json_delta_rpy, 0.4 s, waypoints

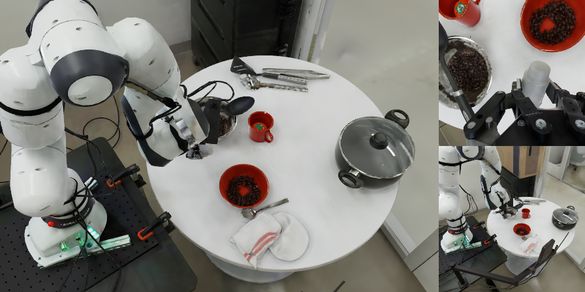R 408 4 169, 26 -6 -96, -64 -76 -12, 42. Camera 48 -615 1272, 32 45 -83, 82 -57 0

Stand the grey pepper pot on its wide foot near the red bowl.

{"arm": {"position": {"x": -1.6, "y": -48.8, "z": 7.4}, "rotation": {"roll": -11.1, "pitch": -11.3, "yaw": -15.2}, "grip": 0.02}}
